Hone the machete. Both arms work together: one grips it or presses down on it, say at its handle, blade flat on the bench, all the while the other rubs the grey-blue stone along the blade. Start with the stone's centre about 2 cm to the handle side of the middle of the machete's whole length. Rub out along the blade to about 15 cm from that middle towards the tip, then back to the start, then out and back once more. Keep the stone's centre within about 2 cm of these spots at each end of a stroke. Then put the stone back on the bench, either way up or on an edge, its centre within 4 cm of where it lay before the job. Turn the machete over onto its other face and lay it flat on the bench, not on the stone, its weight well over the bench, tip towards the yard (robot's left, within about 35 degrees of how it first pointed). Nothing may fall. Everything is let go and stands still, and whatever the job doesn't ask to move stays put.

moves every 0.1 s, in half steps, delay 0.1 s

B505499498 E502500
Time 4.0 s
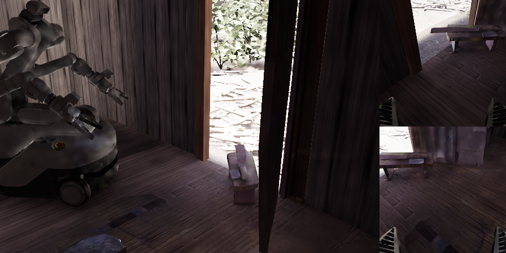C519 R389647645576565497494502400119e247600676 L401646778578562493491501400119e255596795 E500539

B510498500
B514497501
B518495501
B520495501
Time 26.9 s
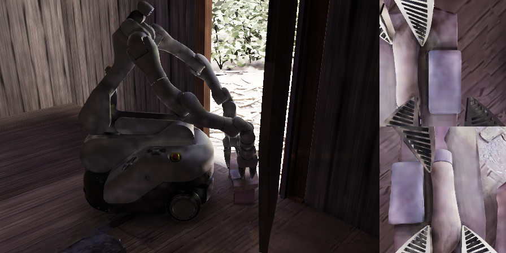C519 R576717666510591540599492494037e488608612 L561713689513599496401513501062e517575745 E500539

R506498496 L498506488
R504498496 L498504488
R504500498500498500490 L500504488
R504500498 L500504488
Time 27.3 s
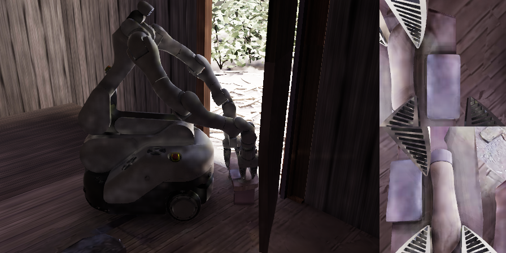C519 R577717666510591540600492495037e489607613 L560714688513599496401513501062e517576744 E500539

R504500498 L500504488
R504500496 L500504490
R504500496498498500490 L500502490
R504498496 L498502490
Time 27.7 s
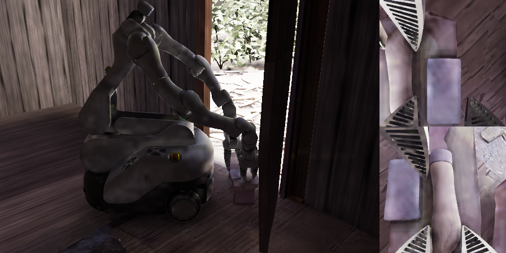C519 R578717665509591539600492496037e490607613 L560715686513599496401513501062e517577742 E500539

R504498496 L498504488
R502500496 L500504488
R502502496500498500490 L500504490
R502502496 L500502494
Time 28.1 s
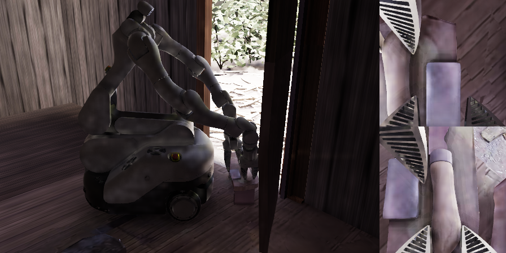C519 R578717665509592539600492496037e491606614 L560716685513599496401513501062e517577740 E500539

L498500496
hold
hold
hold
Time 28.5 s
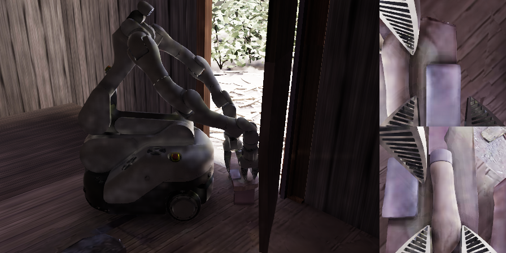C519 R579717665509592539600492497037e491606614 L560716684513599495401513501062e516577740 E500539

hold
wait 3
L502504502
L502508500
L502510498
